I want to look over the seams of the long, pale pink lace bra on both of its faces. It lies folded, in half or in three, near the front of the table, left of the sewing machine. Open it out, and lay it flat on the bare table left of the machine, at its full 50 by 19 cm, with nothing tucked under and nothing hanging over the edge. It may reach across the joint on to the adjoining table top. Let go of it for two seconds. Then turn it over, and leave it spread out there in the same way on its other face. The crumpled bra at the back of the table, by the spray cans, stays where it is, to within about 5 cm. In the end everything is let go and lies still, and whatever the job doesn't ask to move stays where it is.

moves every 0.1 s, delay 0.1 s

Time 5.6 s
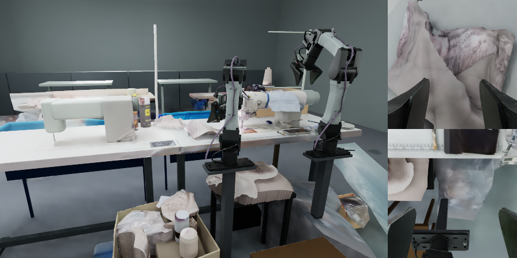C516 R649532579489588547596497527087 L523587584427540555564513576052

L503499506504492506500
L503500505502493506500
L503502503501493507500
L503503503500494507500
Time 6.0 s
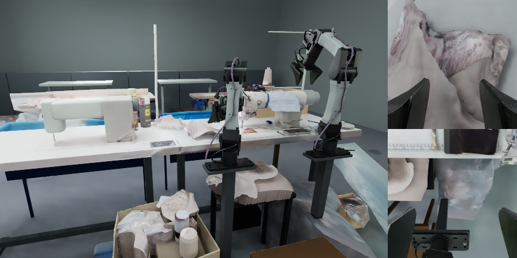C516 R649532579489588547596497527087 L524588586424537553560511579052

L502501501499495507500
L501499500499495506500
L500497499499496506500
L500497499498496506500
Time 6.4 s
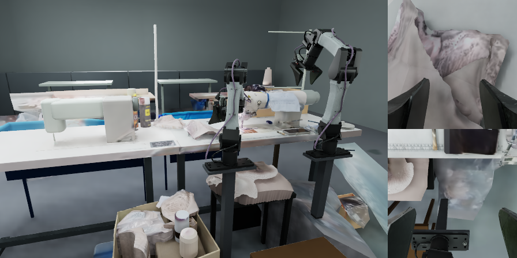C516 R649532579489588547596497527087 L525589587423536552559510580052

L500499497497497506500
L500499497497497506500
L500500496497497506500
L498500496497498505500
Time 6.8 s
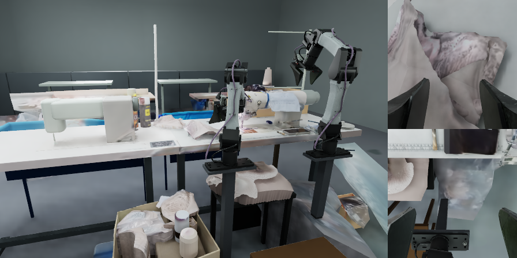C516 R649532579489588547596497527087 L525588587421534551557511581052

L498499497498498503500
L498499498
hold
hold
